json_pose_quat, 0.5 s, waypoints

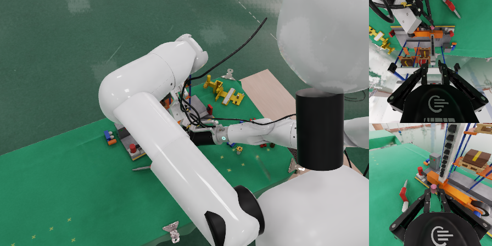R 537 126 78, 57 66 -49, 76 -65 1, 17. L 563 135 299, 45 6 -89, -13 99 0, 32. Camera -133 351 1196, 52 -24 -82, -42 -91 0
{"right": {"position": [0.537, 0.126, 0.078], "rotation": [0.209, -0.783, -0.363, -0.461], "gripper": 0.017}, "left": {"position": [0.563, 0.135, 0.299], "rotation": [0.232, -0.064, 0.970, 0.017], "gripper": 0.032}}

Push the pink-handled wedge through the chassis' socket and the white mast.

{"right": {"position": [0.541, 0.127, 0.078], "gripper": 0.000}, "left": {"gripper": 0.033}}
